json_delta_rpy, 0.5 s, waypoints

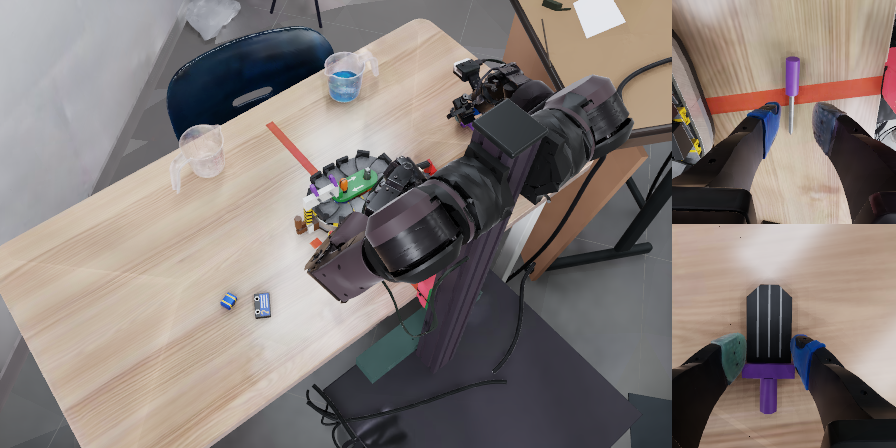R 359 -360 16, 44 -4 -90, -11 -99 -1, 30. L 167 -14 62, -2 -7 -100, -99 13 1, 22. Camera -261 462 1105, 43 -31 -85, -59 -81 0

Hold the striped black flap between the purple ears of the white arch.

{"right": {"position": {"x": 0.1, "y": 0.5, "z": 26.2}, "rotation": {"roll": 0.0, "pitch": -0.1, "yaw": -0.7}, "grip": 0.00}, "left": {"position": {"x": 0.0, "y": -0.1, "z": -0.1}, "rotation": {"roll": -0.1, "pitch": 0.0, "yaw": -0.1}}}
